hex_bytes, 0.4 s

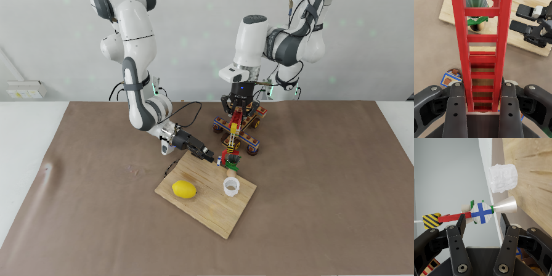R 21 794 488, 84 6 -54, 5 98 19, 56. L 114 677 573, -7 95 -32, -97 1 24, 32. Camera 897, 0 81 59, 100 -1 0

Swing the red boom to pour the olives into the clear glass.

7F180088F8058198035C6800800800800800800FF1
